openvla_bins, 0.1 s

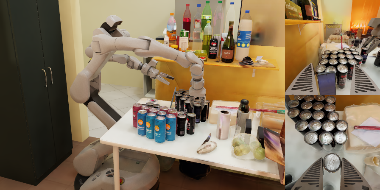R 363 74 1824, 14 73 67, 94 11 -31, 58. L 213 -107 2100, 88 45 -17, -34 34 -87, 119. Base. Camera 837, 0 -94 -34

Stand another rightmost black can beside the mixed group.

118 131 122 128 128 128 111 128 128 128 128 128 128 252 128 128 128
